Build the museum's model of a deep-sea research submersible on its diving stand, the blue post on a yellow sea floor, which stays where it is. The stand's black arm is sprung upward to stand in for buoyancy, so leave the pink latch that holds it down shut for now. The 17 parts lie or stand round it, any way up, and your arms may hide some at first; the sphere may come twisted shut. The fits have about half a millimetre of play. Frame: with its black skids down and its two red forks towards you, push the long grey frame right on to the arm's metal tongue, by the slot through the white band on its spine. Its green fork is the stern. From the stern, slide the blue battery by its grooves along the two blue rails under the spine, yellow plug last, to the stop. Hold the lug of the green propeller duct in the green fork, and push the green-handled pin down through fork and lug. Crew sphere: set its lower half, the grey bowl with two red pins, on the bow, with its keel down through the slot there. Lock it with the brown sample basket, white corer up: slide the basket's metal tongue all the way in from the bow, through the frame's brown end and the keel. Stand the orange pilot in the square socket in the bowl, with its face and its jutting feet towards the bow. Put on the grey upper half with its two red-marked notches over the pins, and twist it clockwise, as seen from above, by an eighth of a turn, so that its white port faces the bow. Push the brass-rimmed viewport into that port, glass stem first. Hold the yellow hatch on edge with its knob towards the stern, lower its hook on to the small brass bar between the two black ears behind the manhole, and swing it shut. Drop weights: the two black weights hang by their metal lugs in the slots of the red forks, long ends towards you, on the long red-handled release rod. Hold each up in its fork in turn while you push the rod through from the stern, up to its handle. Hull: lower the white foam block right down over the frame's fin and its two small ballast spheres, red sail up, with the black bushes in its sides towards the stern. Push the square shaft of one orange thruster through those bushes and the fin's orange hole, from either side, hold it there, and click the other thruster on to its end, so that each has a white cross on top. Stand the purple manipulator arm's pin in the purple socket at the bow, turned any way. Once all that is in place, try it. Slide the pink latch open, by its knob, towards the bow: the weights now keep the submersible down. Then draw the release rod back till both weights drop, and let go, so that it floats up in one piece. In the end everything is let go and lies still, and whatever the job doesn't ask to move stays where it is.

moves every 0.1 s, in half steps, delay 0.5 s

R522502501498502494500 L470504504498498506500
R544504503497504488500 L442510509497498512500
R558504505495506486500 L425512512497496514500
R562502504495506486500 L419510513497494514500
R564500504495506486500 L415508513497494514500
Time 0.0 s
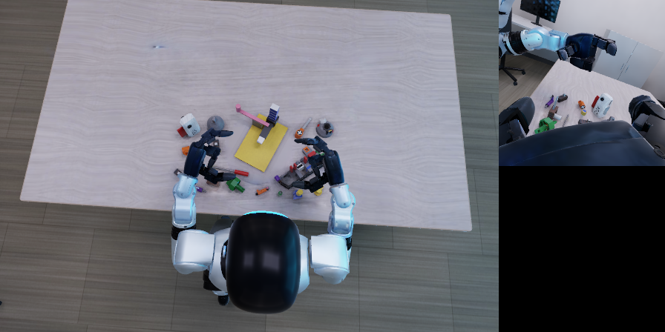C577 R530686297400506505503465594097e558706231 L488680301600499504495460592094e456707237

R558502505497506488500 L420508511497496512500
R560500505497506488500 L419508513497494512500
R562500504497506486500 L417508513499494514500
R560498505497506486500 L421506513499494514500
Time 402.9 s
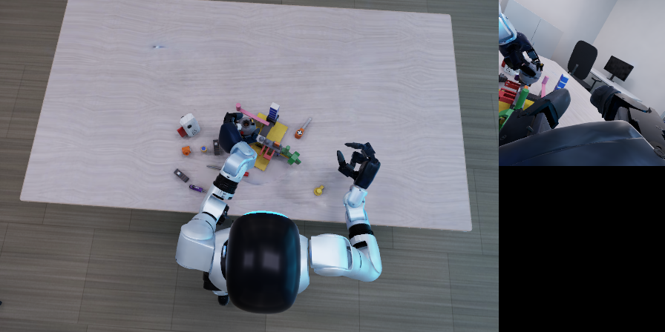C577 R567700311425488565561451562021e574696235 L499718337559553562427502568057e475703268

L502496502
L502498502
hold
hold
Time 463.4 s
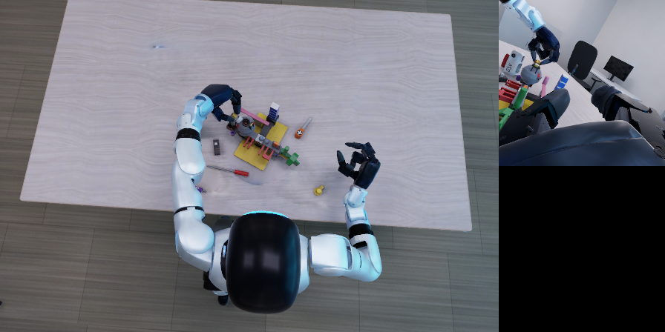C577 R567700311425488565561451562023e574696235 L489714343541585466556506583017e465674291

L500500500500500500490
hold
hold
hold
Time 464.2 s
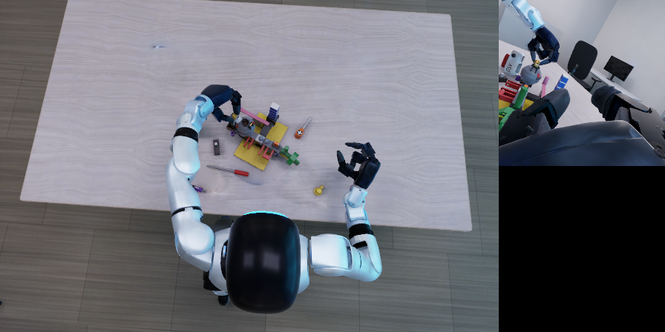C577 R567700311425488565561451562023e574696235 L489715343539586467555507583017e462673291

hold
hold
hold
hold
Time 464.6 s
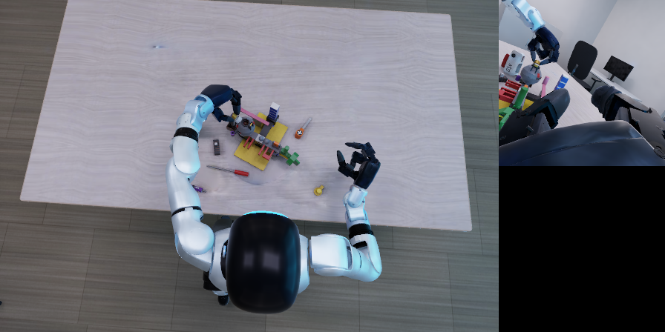C577 R567700311425488565561451562023e574696235 L489714343539586467556507583017e462673291

hold
L496500500500502502490
L492500500498504506490
L494498500
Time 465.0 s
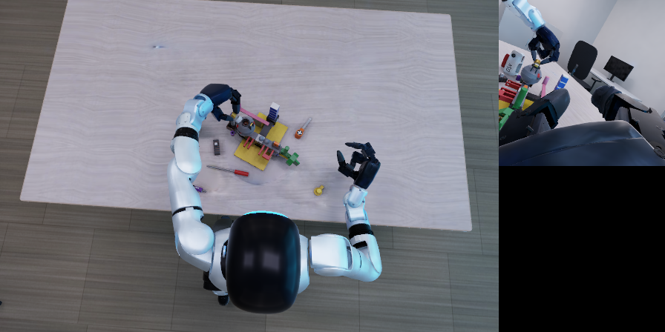C577 R567700311425488565561451562023e574696235 L488714344540586467555506583017e464673291

L496500500
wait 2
L502502498
L502502498
L502502498
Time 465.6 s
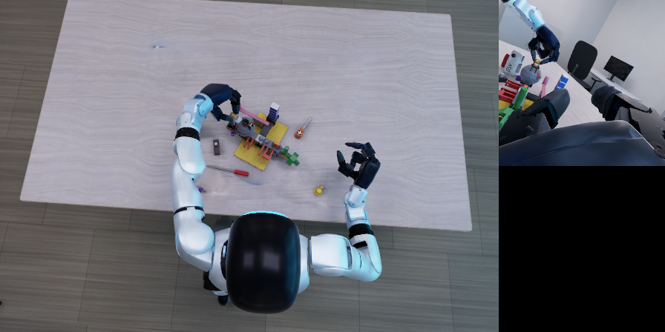C577 R567700311425488565561451562023e574696235 L488714344538586466556508582017e465674291

L502502498e490494501
Le490494501
Le490494501
Le490496499
Le490496499
Le490496499
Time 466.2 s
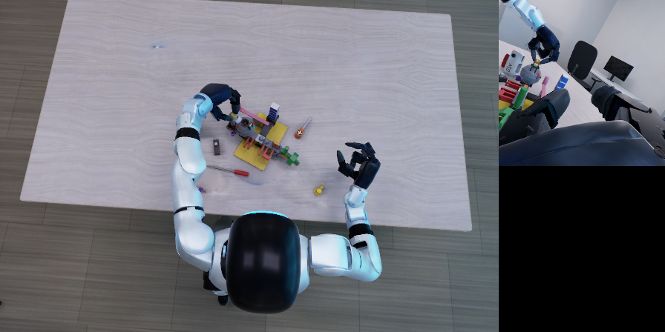C577 R567700311425488565561451562023e574696235 L488714344538586466556508582017e465674291

Le490496499
L500502500
L500502498502498500490
Le474486498
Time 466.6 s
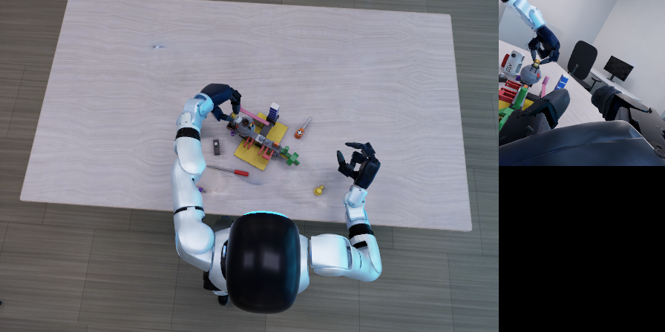C577 R567700311425488565561451562023e574696235 L488714343537586466557508582017e465674291

L500502498
L508500498
L510500499
L508498500
L506498500
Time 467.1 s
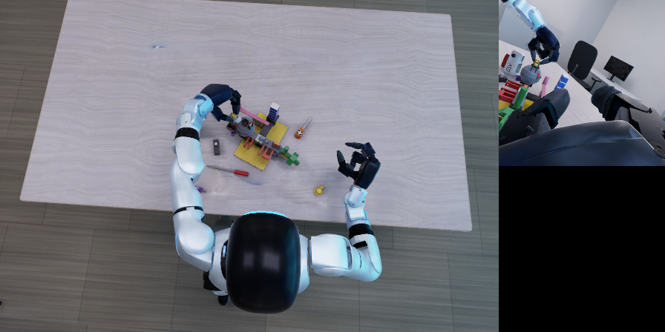C577 R567700311425488565561451562023e574696235 L487715343538586467555507583017e464674291

L506500500
L506500500
L506500500
L508500498
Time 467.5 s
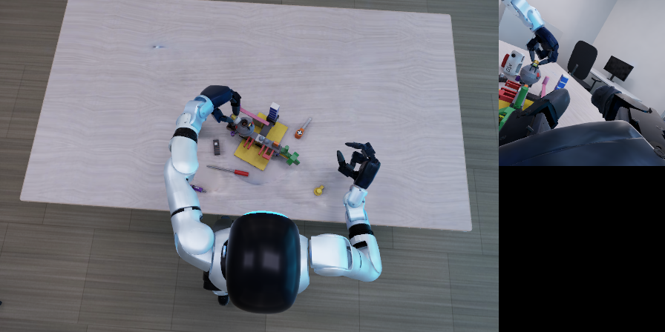C577 R567700311425488565561451562023e574696235 L488715343538586467555508583017e461672291

L500500500
hold
hold
hold
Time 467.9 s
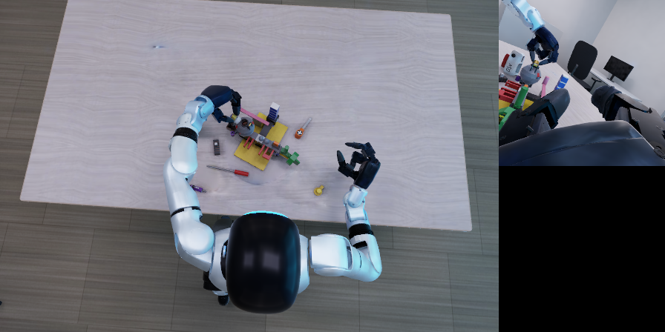C577 R567700311425488565561451562023e574696235 L489715343538586467555507583017e461672291

hold
hold
L502496500
L502492502
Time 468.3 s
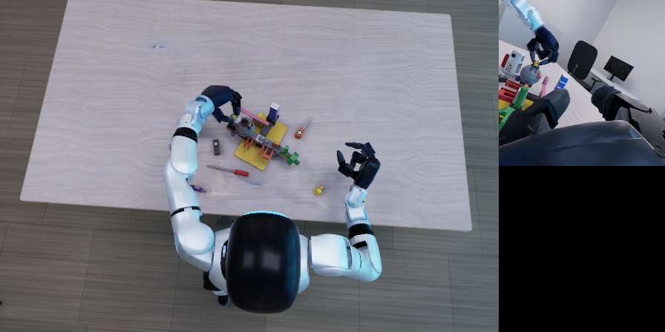C577 R567700311425488565561451562023e574696235 L489715343538587467556507583017e461672291

L500490502
L498488504
L498484506
L498484506
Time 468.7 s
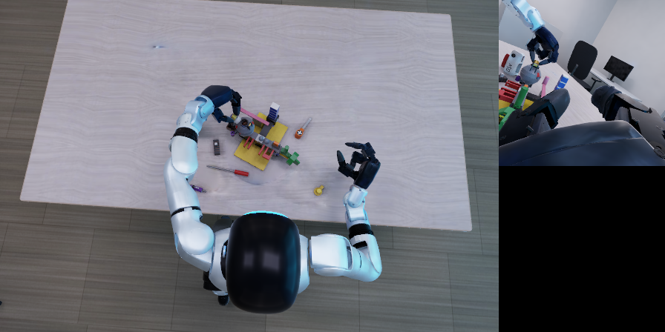C577 R567700311425488565561451562023e574696235 L489715343538586467556507583017e461672291

L500488506
L504492502
L504494502
L506494500
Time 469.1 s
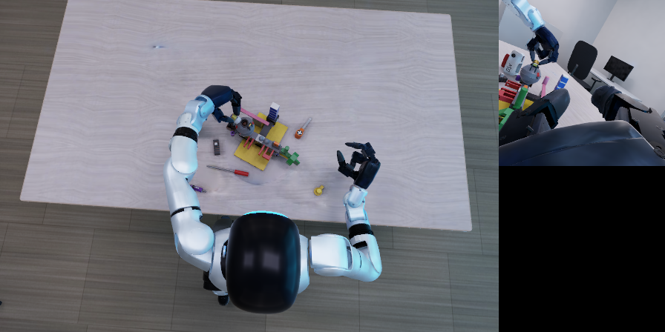C577 R567700311425488565561451562023e574696235 L488714343537586466556508583017e461672291

L504494502
L504494502
L502496502
L502494502
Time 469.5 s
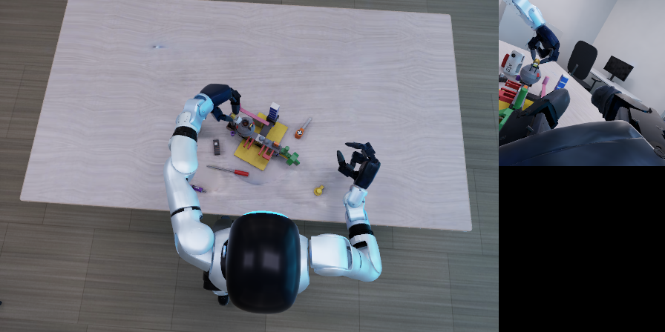C577 R567700311425488565561451562023e574696235 L488714343537586466556508582017e461671291

L500494502
L500494502
L500494504
L500494504
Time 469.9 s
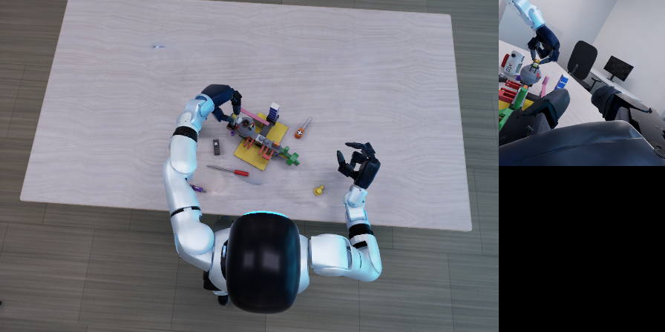C577 R567700311425488565561451562023e574696235 L489714343538586466556508583017e461671291

L500494504
L502494500
L502494500
L504496500
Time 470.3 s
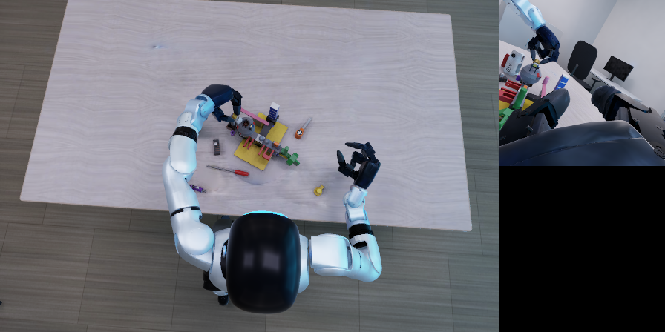C577 R567700311425488565561451562023e574696235 L489714343538586466556508583017e461671291

L500494504
L500494504
L502494502
L502496502
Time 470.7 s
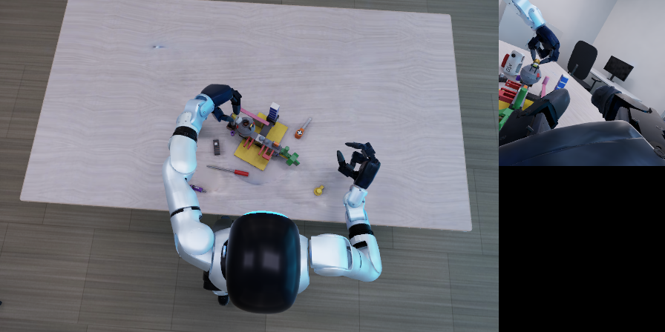C577 R567700311425488565561451562023e574696235 L489714343538586466556508583017e461671291

L502496502
L500494504
L502496500
L502496500
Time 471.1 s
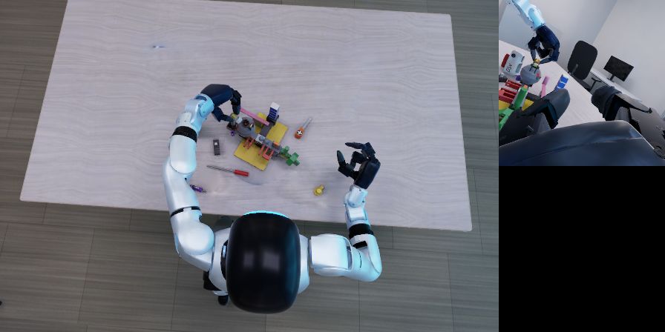C577 R567700311425488565561451562023e574696235 L489714343538586467555508583017e461671291

L502496500
L500496502
L500494502
L500494502
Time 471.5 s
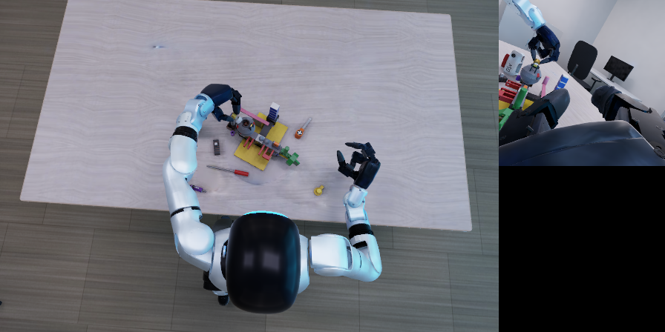C577 R567700311425488565561451562023e574696235 L489714343537586467556508583017e461671291

L500496502
L500494504
L500494504
L502496502
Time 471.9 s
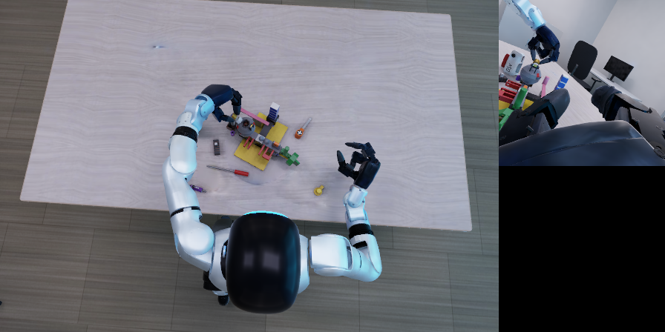C577 R567700311425488565561451562023e574696235 L489714343538586466556508583017e461671291

L502496500
L504494502
L504494502
L502494502
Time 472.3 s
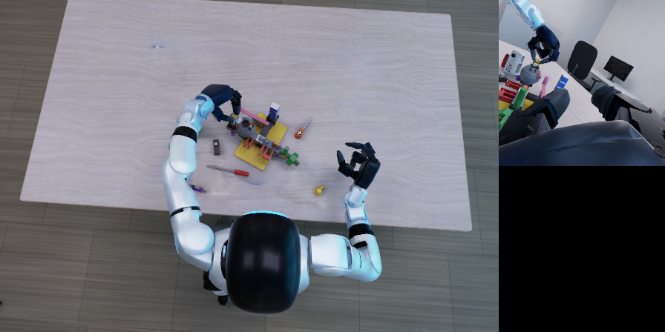C577 R567700311425488565561451562023e574696235 L488714343538586467555508583017e460671291

L504494502
L506494500
L504494502
L506496500
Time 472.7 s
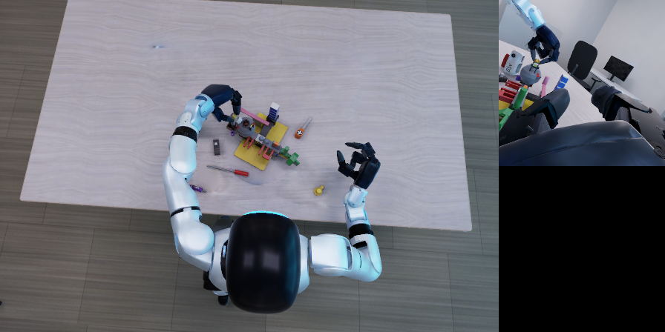C577 R567700311425488565561451562023e574696235 L489714343538586466556508583017e460671291

L504496502
L504496502
L504496502
L504496500
